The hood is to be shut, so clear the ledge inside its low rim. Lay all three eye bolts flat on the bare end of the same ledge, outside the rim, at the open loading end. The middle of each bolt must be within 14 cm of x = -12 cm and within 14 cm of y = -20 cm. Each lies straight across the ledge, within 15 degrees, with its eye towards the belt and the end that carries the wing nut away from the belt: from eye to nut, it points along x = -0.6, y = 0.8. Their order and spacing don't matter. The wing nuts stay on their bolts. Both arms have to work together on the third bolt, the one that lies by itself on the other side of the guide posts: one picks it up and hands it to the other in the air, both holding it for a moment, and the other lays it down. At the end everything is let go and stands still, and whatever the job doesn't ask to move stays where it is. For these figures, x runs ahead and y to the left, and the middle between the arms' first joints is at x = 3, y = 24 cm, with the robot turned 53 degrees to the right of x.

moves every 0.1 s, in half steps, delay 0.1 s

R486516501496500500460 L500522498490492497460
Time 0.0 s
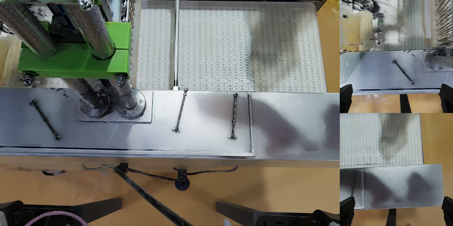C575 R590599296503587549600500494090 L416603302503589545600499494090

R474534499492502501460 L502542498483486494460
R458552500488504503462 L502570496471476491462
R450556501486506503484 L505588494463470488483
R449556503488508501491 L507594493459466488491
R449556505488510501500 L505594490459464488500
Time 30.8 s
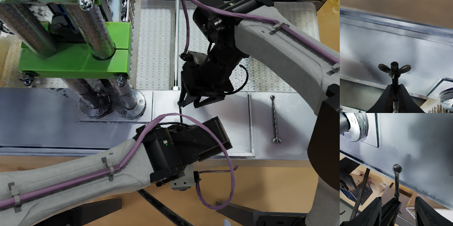C575 R512653297459583462588547507033 L507661282514593534402518491005

R504504496
R502504498
hold
hold
hold
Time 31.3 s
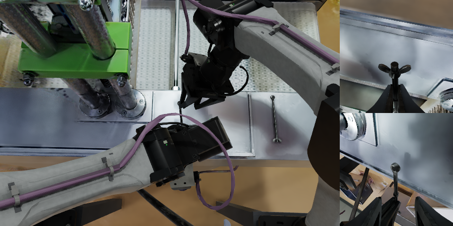C575 R512653296459583461588547507033 L507661282514593534402518491005

hold
R491518493
R482532484
R481530486
R477528492
R478522502506502503500
R480524500506502503500
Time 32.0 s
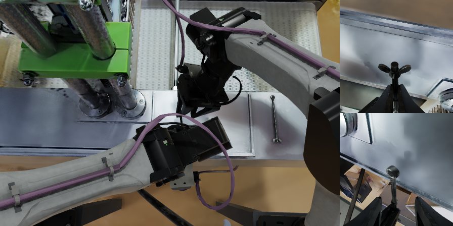C575 R510659292461583459589545507033 L507661282514593534402518491005

R480520502506502505500
R482518502506500505500
R483516504
R487510507
R489506505502502502467
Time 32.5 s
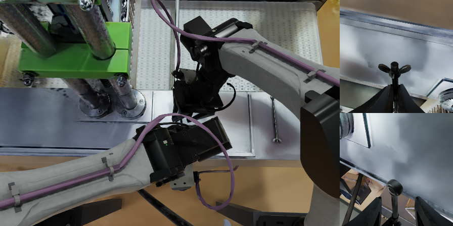C575 R507662290461583461589546508033 L507661282514593534402518491005

R491502505502502502467
R493502505502502502486
R495504508
R495504508
R497502508
R501496510
R505488513
R505488513
R505488513
R505488513
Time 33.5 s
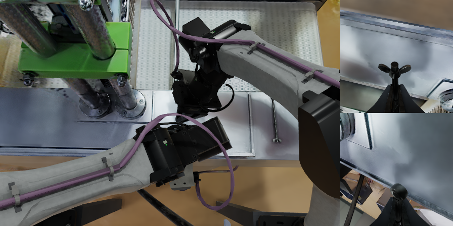C575 R507662290460583460588546507005 L507661282514593534402518491005

R505488513
R505488513
R503488508
R503490506
R502492504 L502500496
R500492502 L502500496
R500494502 L501502494
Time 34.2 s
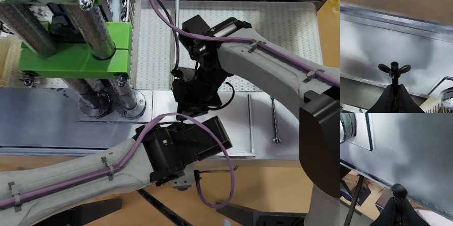C575 R507662291461584461589545508005 L508660283515592535402519491005

R498494500 L499502494
R498494500 L498502496
R498496500 L498502496
R498496500 L498502496
R498496500 L498502496
R498496500 L496504496
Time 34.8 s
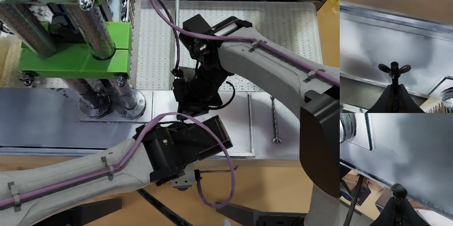C575 R507661291461583461589545508005 L508660283515592535402519491005

R498496500 L496504498
R498496502 L496504498
R498496500 L496504498
R498498502 L496504496
R498498500 L496504496
R498498500 L496504496
R496498500 L496504498
R498498500 L496504498
L496504498
L498504498498500502537
L498504498498500502537
L500502502502500500525
L509496511508498497500
R502504498502498496496 L512492515509498495500
R504504500 L514490518509498493500
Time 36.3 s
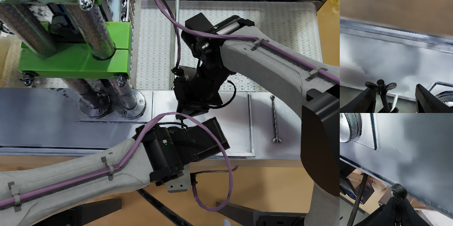C575 R507661292458582461587548506005 L505662280512595530402515491040

R504504500 L510480515509498495500
R504504500 L505470513507498495500
R524506501 L495458510504496496500
R542510498 L491446509504496496500
R569510497501500494496 L487434511504490496500
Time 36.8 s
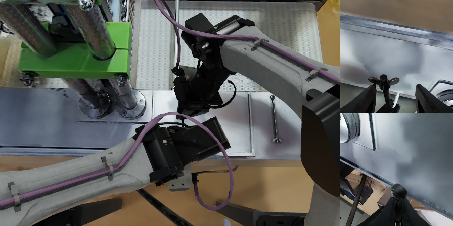C575 R508661292459582461588548507005 L505661281512594532402516491040

R587512499501502490496 L482428516505484494500
R597512500499502486496 L474438517504482498500
R597510496498500484496 L472450515502482498500
R595508492496500483496 L483462512502486498500
R598508488496500483496 L491468509502490496500
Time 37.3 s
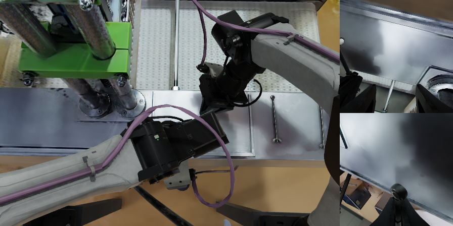C575 R524662295461585465590543505005 L502654282509594533403515484040

R598506484494500481496 L499470508505494494500
R598506484494500481496 L501470508505496494500
R598506484494498481496 L503470508505496494500
R598506482492498483496 L503470508505498494500
R598506482492500483496 L503472508505498494500
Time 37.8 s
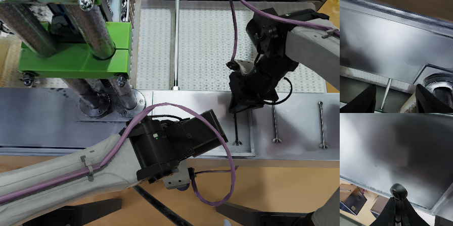C575 R542662296468589468594535502005 L502653283510594534403516482040

R598506482492500483496 L501482506
R597504480490500483496 L500492504
R595504480490498483496
R595504480490498483496
R595502480490498483496
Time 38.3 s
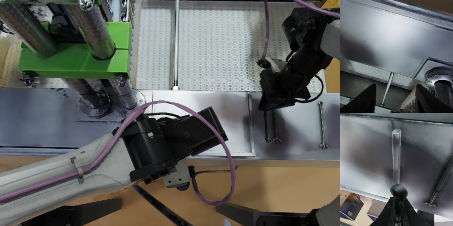C575 R561663297475591469596527499005 L502650283510593535403518482040

R594502482490498483496
R594502484492500483496
R590508487492500483496
R588514489492498485496
R559538490491498489496
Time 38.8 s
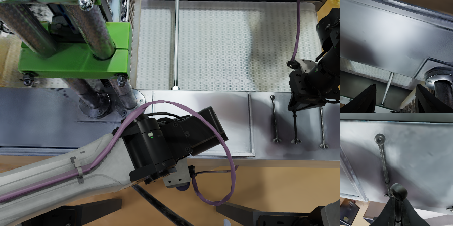C575 R578663297482594470598517496005 L502650283511593535403518482040

R535562488489496493496
R513568487488496497496
R504566482488496499496
R502546482488498499522
R500532484490498499522
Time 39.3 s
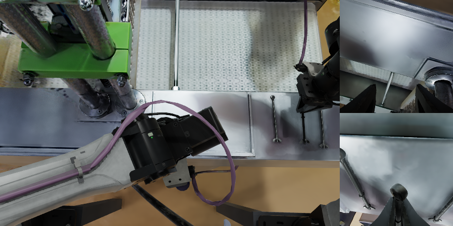C575 R583670298485594470599515497009 L502650283511593535403518482040

R500524482490498499517
R500524480488498501500
R498522478486498501500
R499522476486500501500
R498498478488500501500
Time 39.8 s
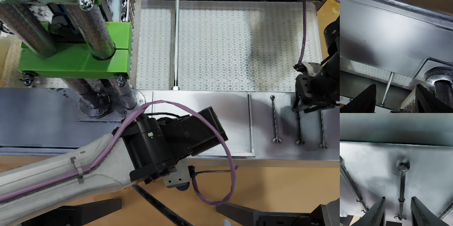C575 R583671298485594469599514497025 L502650283511593535403518482040

R498470482492500499500
R499438488506500497500
R499412492519502492500
R501400494537502488535
R499406490544504486535
